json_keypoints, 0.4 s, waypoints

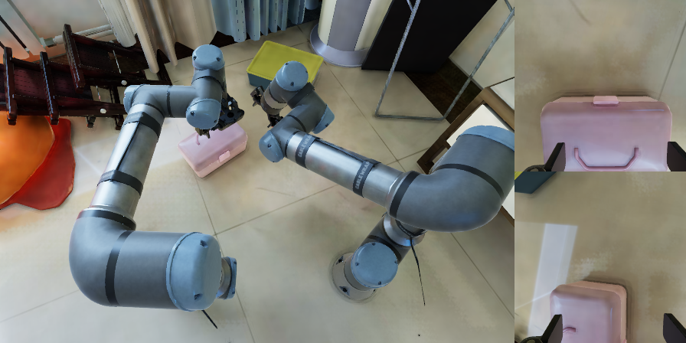R 515 -4 241, 32 24 -92, -74 -54 -40, 88. L 440 143 270, 5 4 -100, -59 81 0, 88. Camera -150 27 1075, 47 -1 -88, -3 -100 -1
{"right": {"points": [476.4, -32.5, 350.5, 555.0, 25.3, 262.3, 475.6, -32.9, 219.0]}, "left": {"points": [433.9, 138.1, 389.4, 408.0, 186.5, 269.9, 471.7, 99.7, 269.4]}}

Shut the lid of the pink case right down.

{"done": true}
